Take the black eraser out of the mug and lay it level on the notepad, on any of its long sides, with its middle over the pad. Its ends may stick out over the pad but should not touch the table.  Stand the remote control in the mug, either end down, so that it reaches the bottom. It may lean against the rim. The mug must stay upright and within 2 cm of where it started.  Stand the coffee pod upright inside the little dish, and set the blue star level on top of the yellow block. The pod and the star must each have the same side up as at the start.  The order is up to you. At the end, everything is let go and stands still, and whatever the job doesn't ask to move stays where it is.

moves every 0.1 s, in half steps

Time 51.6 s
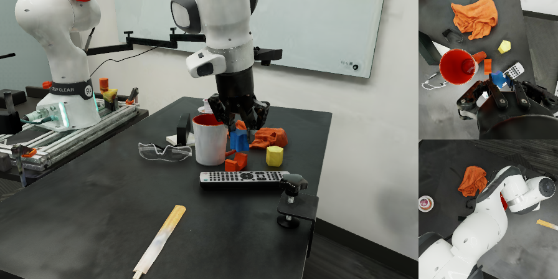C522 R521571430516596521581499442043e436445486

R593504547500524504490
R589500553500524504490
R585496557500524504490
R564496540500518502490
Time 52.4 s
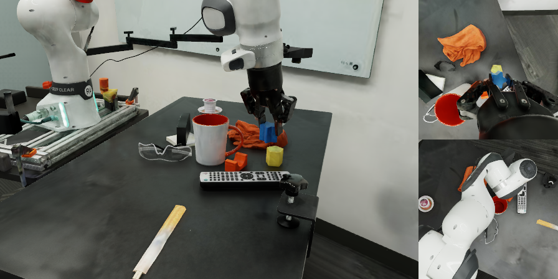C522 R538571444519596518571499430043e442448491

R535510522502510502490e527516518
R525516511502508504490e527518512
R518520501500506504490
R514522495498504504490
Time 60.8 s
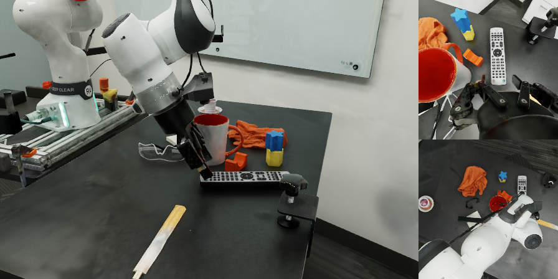C522 R502586419550587503501502400076e430444481

R506552492
R503534490494496500500
R501516490494496500500
R501504488494498500500
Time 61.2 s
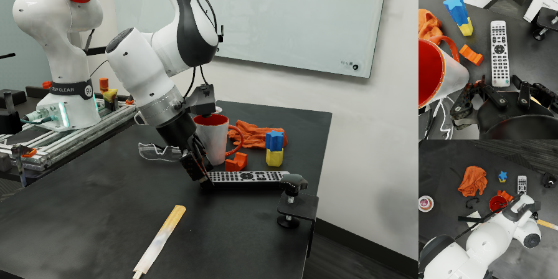C522 R502592419549587503501503400076e433447479

R503500490
R502498492494498500460
R500500494494496500460
R500500494496498500460
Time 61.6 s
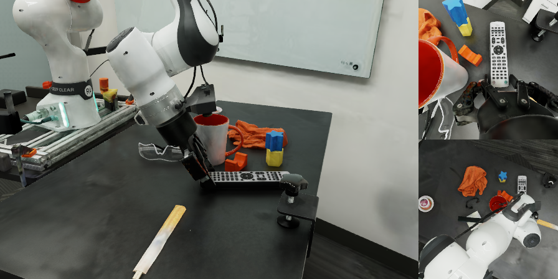C522 R503591418550587502502501400060e433447479

R498502496498498500460
R498502498500500500460
R500502498500500500460
R500502500500500500460
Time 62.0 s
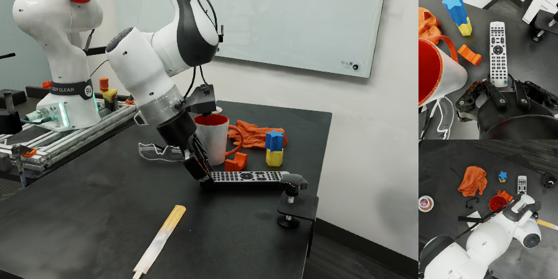C522 R502591418550587501502500400050e433447479

R500502500500500500460
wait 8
R496482496500498504490
R494464492500496508490
R493422482499490514490
R494382474501488520490
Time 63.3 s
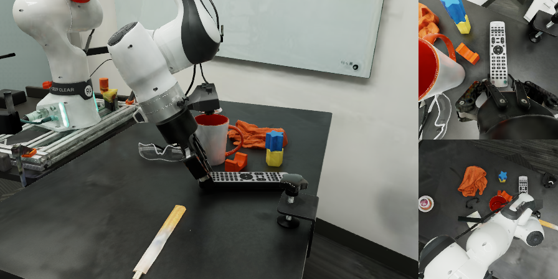C522 R502588414545589502506499400050e432446480

R497350476501486522490
R499330484503484524490
R494330494503484526490
R488336497502482530490
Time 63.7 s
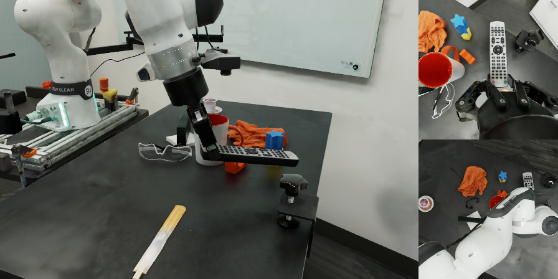C522 R503567408534594503517498401050e427440486

R482346501500482534490
R480354503498482538490
R480362507494480540490
R479368511492480542490
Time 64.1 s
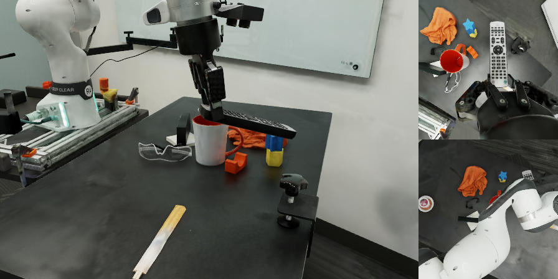C522 R503547407517598504530498405050e423436491

R477378517489478543490
R475384521487478543490
R470396528483478545490
R468404534481478545490
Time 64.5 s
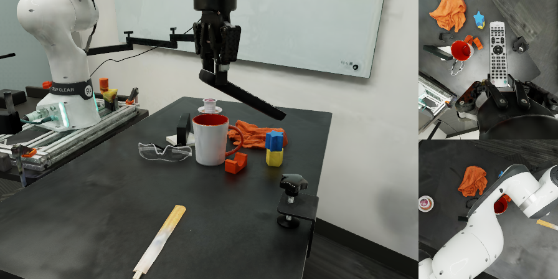C522 R503532409497600498545499411050e423435494

R468418542479478545490
R467426548478478543490
R465438556474478543490
R464446562472478540490
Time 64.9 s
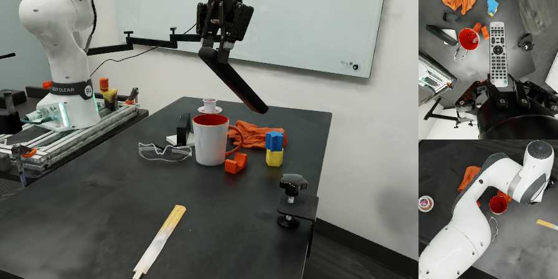C522 R502524416479597485558500419050e423434498

R464454568470478538490
R460460572470478536490
R456466576468478536490
R454466575466476534490
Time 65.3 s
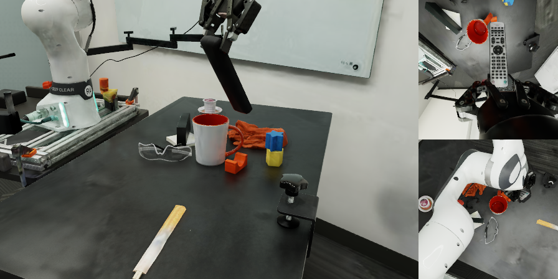C522 R502521426465588468570501428050e423433503

R454466569464476530490
R454466561466480526490
R455466550469484520490
R456468538473486516490
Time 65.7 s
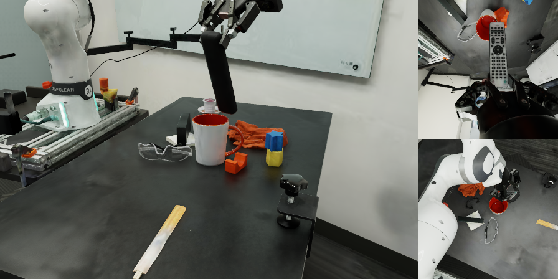C522 R502520436460578452578502438050e421431507

R458468528475490513490
R461468520477492511490
R463468516479494509490
R467468514480494507490
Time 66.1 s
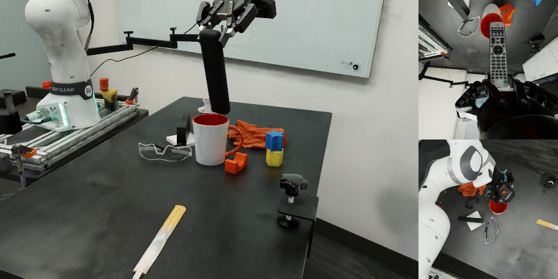C522 R501520440459572444582503443050e420431509

R467470510482496505490
R469472510482496505490
R471472510482496505490
R471472508482496505490
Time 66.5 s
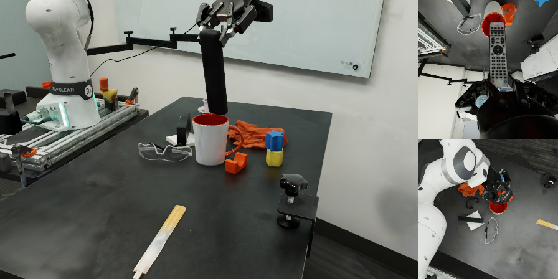C522 R501520443459568440584503446050e420431510

R472472504484498503490
R470470500486500501490
R470470496488502499490
R470468494490502499490
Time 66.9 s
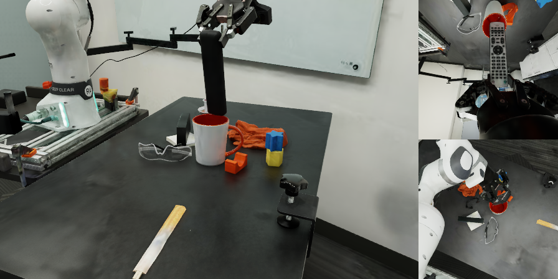C522 R501520443459567438585502447050e419431510

R470468494490502499490
R474474497492502500490
R482482499
R490492499
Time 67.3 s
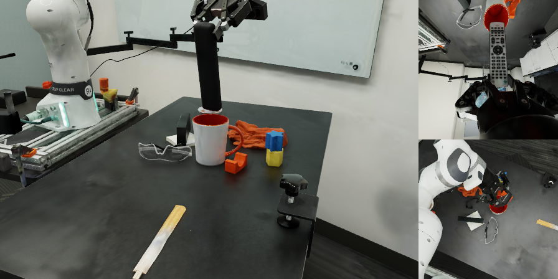C522 R497516443459565436584500446050e416430510

hold
R502504498
R504504496
R506504498
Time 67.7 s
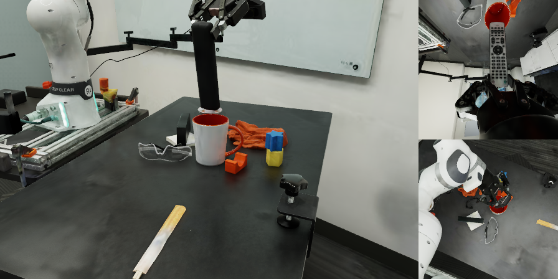C522 R496516443458564436584500446050e415429510

R506502498
R506502498
R506502498
R506502498
R506502498
R506502498
R506500498
R506498498
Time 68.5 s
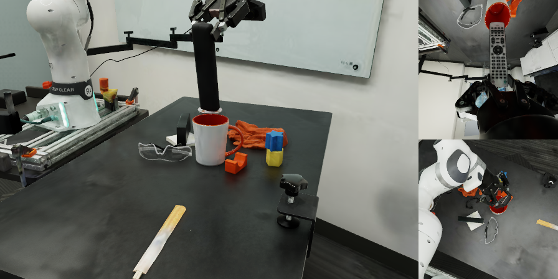C522 R497517443458564436584500446050e416429510

R506498498
R504498498
hold
hold
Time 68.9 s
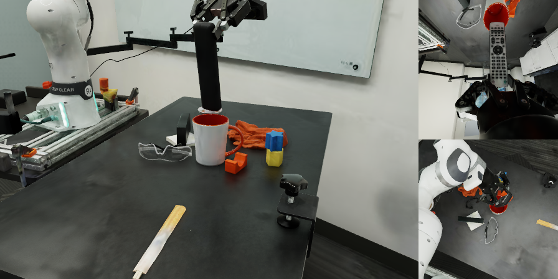C522 R497516443458564435584500446050e417430510

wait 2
R504516494
R511530491
R511558491
R510582495
R506598496
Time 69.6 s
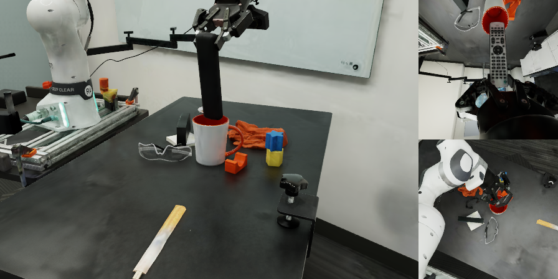C522 R499524442458564436584501446050e421431510

R502606500
R498606500
R496600500
R494586500
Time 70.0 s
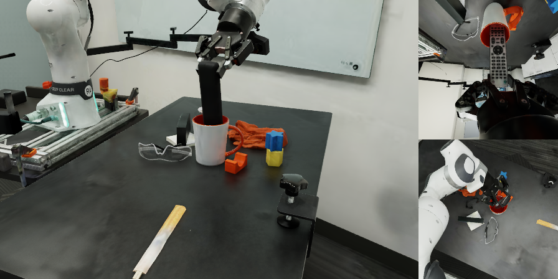C522 R500539442457564436584501446050e428434510

R494574500
R488556503
R479542509
R482526507
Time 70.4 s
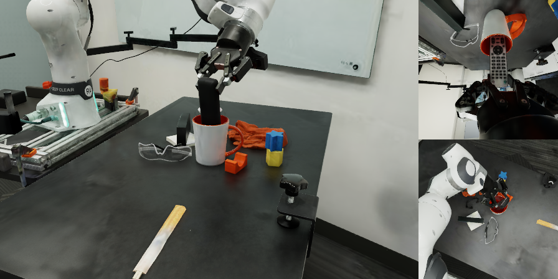C522 R499547443457563436584501445050e432436510

R484514505
R488506503
R490504503
R490504503
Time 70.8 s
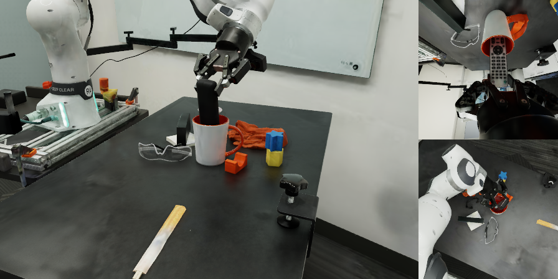C522 R499548443457563436584501445050e432436510

R490504503
R490502503
R490502503
R492502504
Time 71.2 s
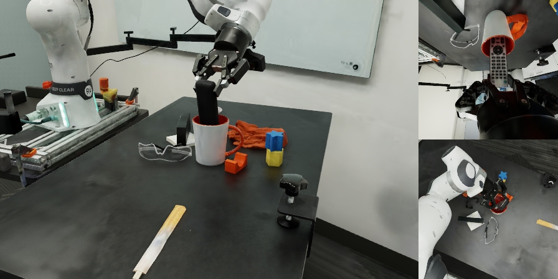C522 R498548443458564435584500446050e431436509

R494502504
R498502504
hold
hold
